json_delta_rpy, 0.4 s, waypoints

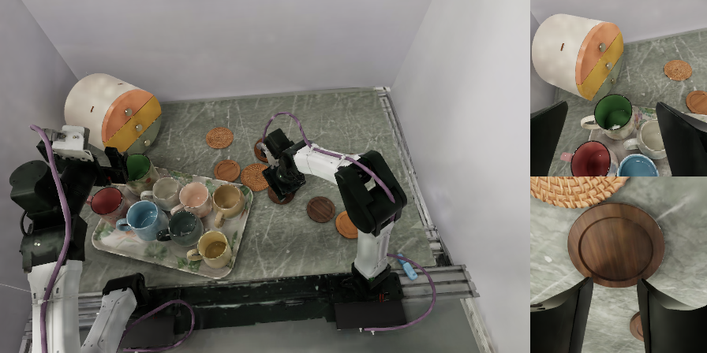R 304 -119 29, 21 16 -97, 52 -86 -3, 45. L 282 314 342, 99 -8 -14, -10 -98 -14, 92. Camera -140 -40 909, 50 -2 -87, -7 -100 -2

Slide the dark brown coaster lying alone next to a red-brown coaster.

{"right": {"position": {"x": 27.0, "y": 14.2, "z": 16.0}, "rotation": {"roll": 2.5, "pitch": -6.4, "yaw": -0.7}}, "left": {"position": {"x": 0.0, "y": -0.1, "z": 0.3}}}
